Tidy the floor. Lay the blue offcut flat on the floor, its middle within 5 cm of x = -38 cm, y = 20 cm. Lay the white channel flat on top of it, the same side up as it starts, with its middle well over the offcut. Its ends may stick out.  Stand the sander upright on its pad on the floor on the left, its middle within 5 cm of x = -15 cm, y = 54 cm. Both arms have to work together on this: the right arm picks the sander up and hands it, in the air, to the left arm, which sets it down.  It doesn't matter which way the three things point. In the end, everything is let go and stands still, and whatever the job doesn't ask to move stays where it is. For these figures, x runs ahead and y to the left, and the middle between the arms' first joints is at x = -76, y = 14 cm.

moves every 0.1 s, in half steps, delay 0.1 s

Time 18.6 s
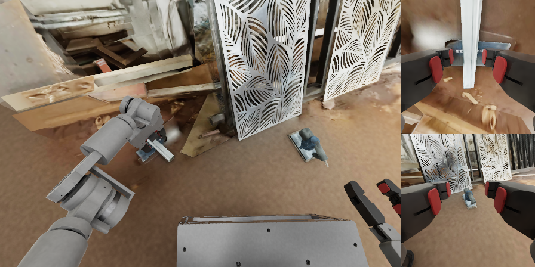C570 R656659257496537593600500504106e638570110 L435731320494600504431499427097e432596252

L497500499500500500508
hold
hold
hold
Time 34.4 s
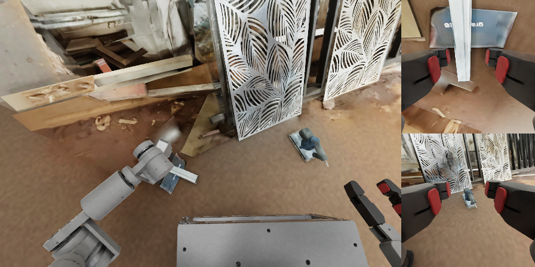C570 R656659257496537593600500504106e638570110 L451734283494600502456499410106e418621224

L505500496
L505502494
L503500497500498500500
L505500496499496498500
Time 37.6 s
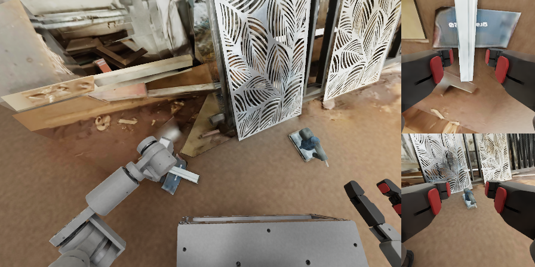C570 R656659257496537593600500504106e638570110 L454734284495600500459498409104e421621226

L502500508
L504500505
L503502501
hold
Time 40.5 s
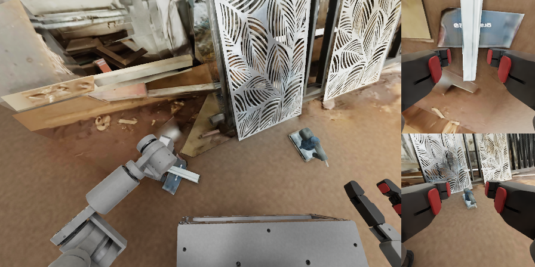C570 R656659257496537593600500504106e638570110 L455733286496600501461499408106e422620227

L498498501
L498496501
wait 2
L496496501
L497496503
L498496501
L496498501
L494500502
L494500502
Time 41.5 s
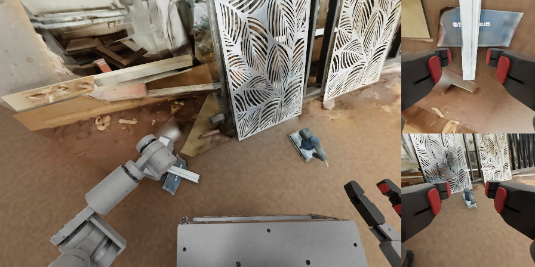C570 R656659257496537593600500504106e638570110 L454733285496600501461499408106e421620227

L494500502
L494500502
L496500501
hold
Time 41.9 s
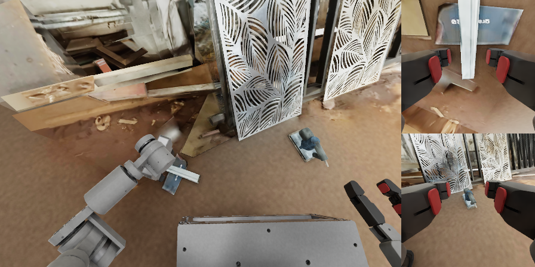C570 R656659257496537593600500504106e638570110 L453733285495600500461499408106e421620227

L498502501
L498504501
L501504502
L499504503
hold
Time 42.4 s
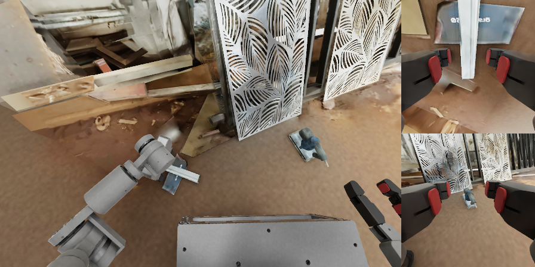C570 R656659257496537593600500504106e638570110 L452734285495600500461499408106e421620227

L500504500
L500504500
L500504500
hold
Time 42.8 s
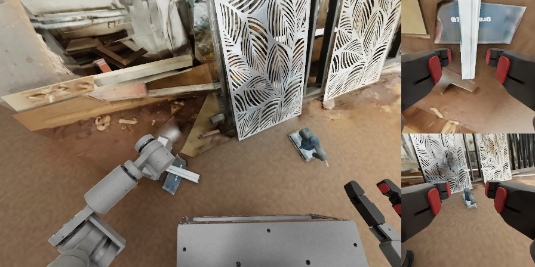C570 R656659257496537593600500504106e638570110 L452734286495600500461499408106e421620227

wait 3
L502498499
L506496498502498499500
L511498496
L515500495
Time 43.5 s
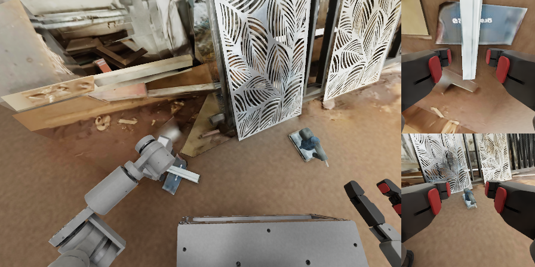C570 R656659257496537593600500504106e638570110 L454734286496600502462500408106e421621226

L510500497
L508500493500496500500
L511500488500488500500
L512498486500486500500
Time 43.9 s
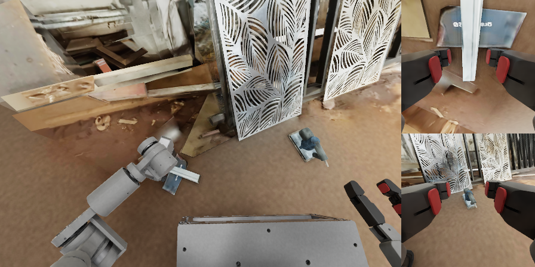C570 R656659257496537593600500504106e638570110 L455734285495600502464500407106e422622225

L507500489500492500500
L508500491500492500500
L513500489499490498500
L515500487499488498500
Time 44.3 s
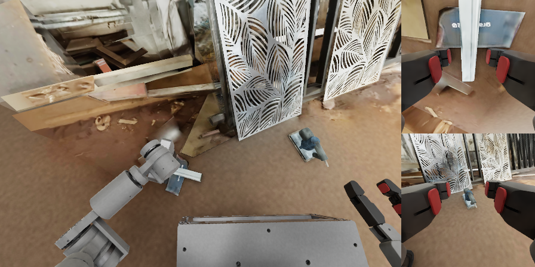C570 R656659257496537593600500504106e638570110 L457734282495600501471500404106e423623224

L510500491500490500500
L514500491500492500500
L516500491500494500500
L518500490500494500500
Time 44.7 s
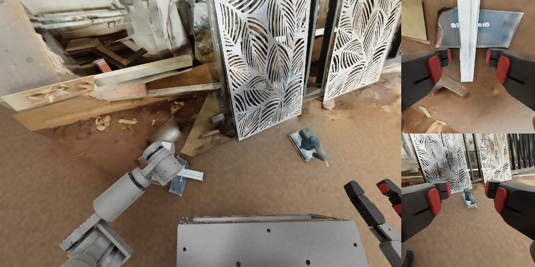C570 R656659257496537593600500504106e638570110 L460734280496600501477500403106e425624223

L518498490500492500500
L516498491499492498500
L518500490
L518500492500496500500
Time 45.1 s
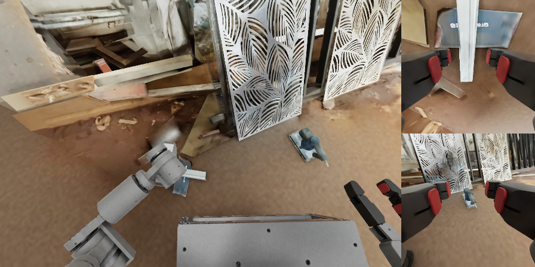C570 R656659257496537593600500504106e638570110 L463734278496600500482500402106e427626222

L519500494500494500500
L519500494
L519500494499496498500
L518500492499496498500
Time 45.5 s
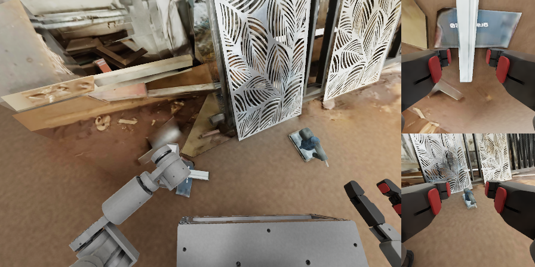C570 R656659257496537593600500504106e638570110 L467734277496600500485500401106e430627221

L519500494500494500500
L517500495500494500500
L519500494502494499500
L519500494502494499500
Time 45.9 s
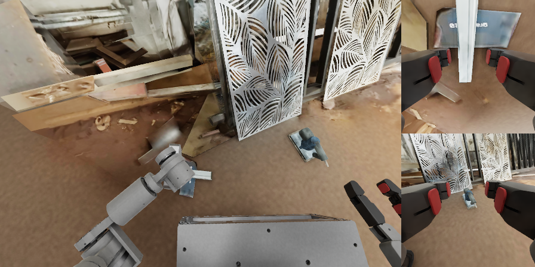C570 R656659257496537593600500504106e638570110 L470734275497600500489500401106e432627221

L519500494499494498500
L517500495499494498500
L517500495500494500500
L513500496500492500500
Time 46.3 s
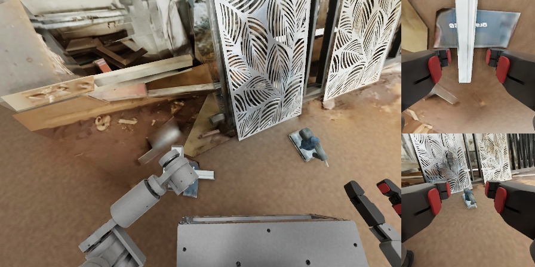C570 R656659257496537593600500504106e638570110 L474734274498600500493500400106e434628220

L513498496500494500500
L511500496500496500500
L510500497500496500500
L510500497500494500500
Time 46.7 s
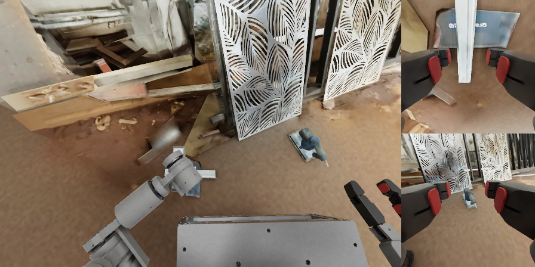C570 R656659257496537593600500504106e638570110 L477734273498600500497500400106e437629220

L510500497
L508500498499496498500
L508500500
L508500500500496500500
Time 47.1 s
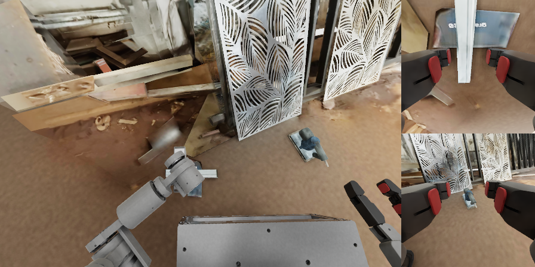C570 R656659257496537593600500504106e638570110 L478734273498600500500500400106e438629219

L506498498
L506498498
L506500498500496500500
L504500499
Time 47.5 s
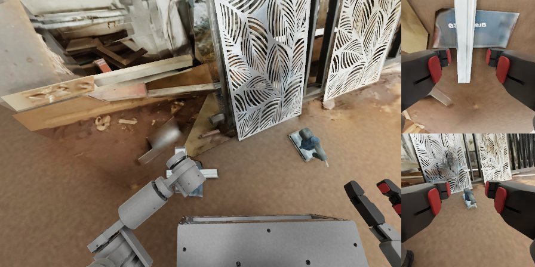C570 R656659257496537593600500504106e638570110 L479734272498600500502500400106e439630219

L504500499
L506500500500498500500
L506500500500496500500
L506500498
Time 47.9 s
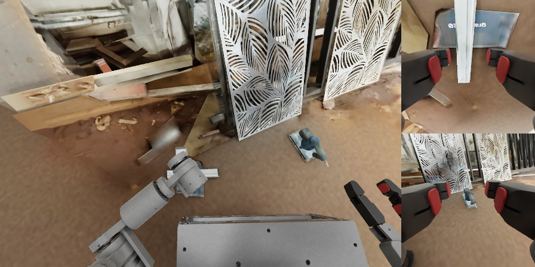C570 R656659257496537593600500504106e638570110 L480734272498600500503500400106e440630219

L504500499502496499500
L504500499
L504500499
hold
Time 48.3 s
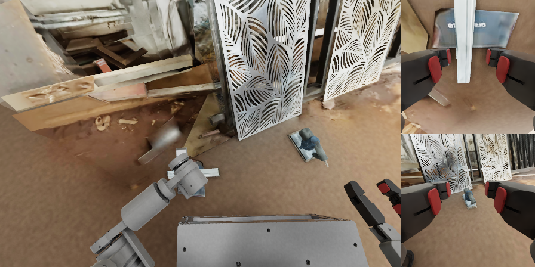C570 R656659257496537593600500504106e638570110 L481734272498600500505500400106e440630218

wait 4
L504500499499498498500
L506500498
L506500498500496500500
L506500498
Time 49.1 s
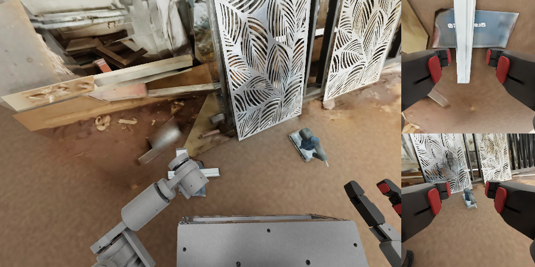C570 R656659257496537593600500504106e638570110 L482734272499600500507500400106e441630218

L504500499
L504500499500498500500
L506500498500496500500
L506500498
